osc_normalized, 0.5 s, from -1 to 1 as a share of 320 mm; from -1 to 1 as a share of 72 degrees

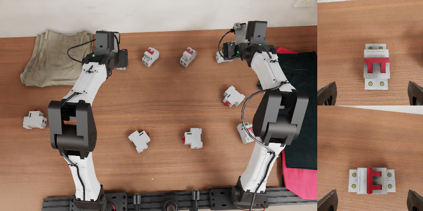R 572 -292 107, 63 8 -77, 12 -99 0, 71. L 558 188 106, 63 -3 -78, -5 -100 0, 71. Camera 28 24 904, 36 0 -93, -4 -100 -1

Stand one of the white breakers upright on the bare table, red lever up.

[0.000, 0.000, 0.000, 0.000, 0.000, 0.000, -0.53, 0.049, -0.020, -0.105, 0.000, -0.006, -0.007, -0.53]
